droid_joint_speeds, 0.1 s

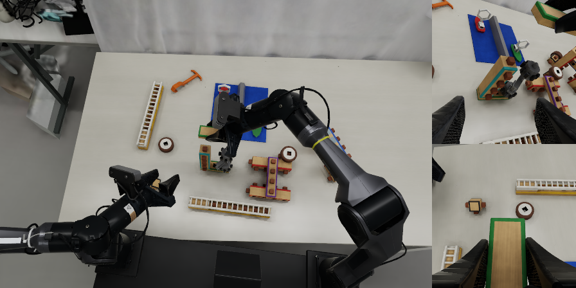R joints 36 106 -92 42 60 -71, 293 69 256, -2 69 -72, 100 3 -1, 31. L joints -81 30 -14 62 50 -109, 171 176 217, 76 -44 -48, -24 -87 42, 62. Camera -38 35 950, 39 3 -92, 11 -99 2

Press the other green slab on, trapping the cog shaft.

[-0.01, 0.04, 0.49, 0.27, -0.39, -0.44, 1.00, 0.00, 0.00, 0.00, 0.00, 0.00, 0.00, 0.37]
